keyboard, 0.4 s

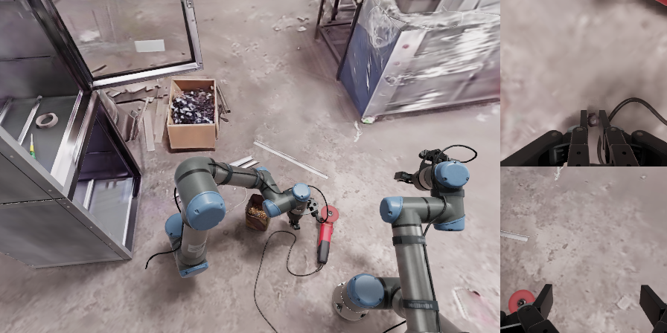R 608 933 575, 17 88 45, 94 -1 -34, 88. L 202 1310 576, 0 100 0, 17 0 -98, 14. Camera 1357, 0 82 57, 100 0 0

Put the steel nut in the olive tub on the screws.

L> a9 r23 w5 q1 l1 x14
